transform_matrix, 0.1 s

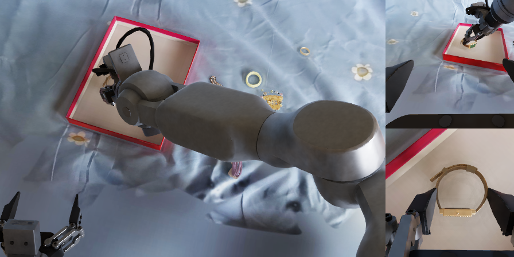R 716 97 43, 60 22 -77, 35 -94 1, 57. L 418 213 191, 95 -15 -26, -16 -99 -1, 98. Camera 101 6 997, 45 -5 -89, -12 -99 0
right matrix: 0.715 0.351 0.604 0.716 0.276 -0.936 0.218 0.097 0.642 0.011 -0.767 0.043; gripper: 0.057
left matrix: 0.258 -0.161 0.953 0.418 -0.053 -0.987 -0.152 0.213 0.965 -0.011 -0.263 0.191; gripper: 0.098

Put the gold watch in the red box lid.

right matrix: 0.724 0.342 0.599 0.715 0.264 -0.940 0.218 0.098 0.637 0.001 -0.770 0.035; gripper: 0.021
